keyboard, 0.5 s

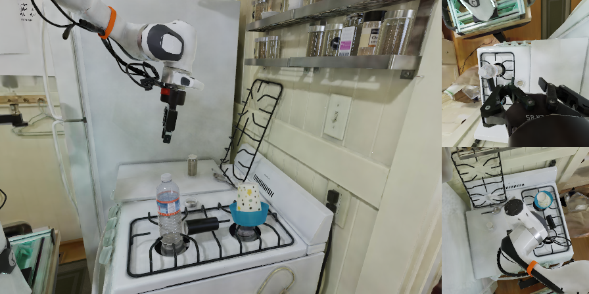R -165 240 736, -16 97 -16, -29 11 95, 66. Camera 505, 2 33 94, 100 -5 0

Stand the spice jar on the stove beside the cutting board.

> d14 f28 w48 i2 l2 x1
